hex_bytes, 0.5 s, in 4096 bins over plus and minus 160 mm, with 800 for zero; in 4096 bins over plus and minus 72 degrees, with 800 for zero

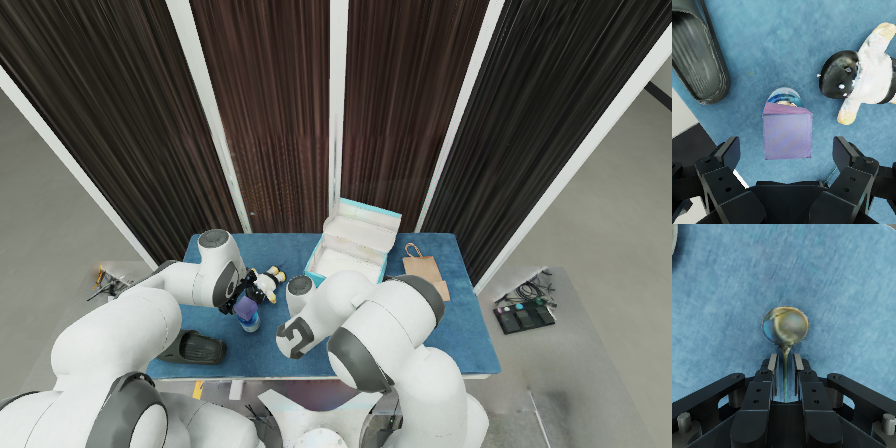R -87 1115 423, 0 100 0, -89 0 -46, 13. L -283 941 450, -1 100 -1, 51 1 86, 81. Camera 1136, 1 78 63, 100 -2 0

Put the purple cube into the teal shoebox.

7F27C65B1800800800FFF7EB8149698028017D70BF
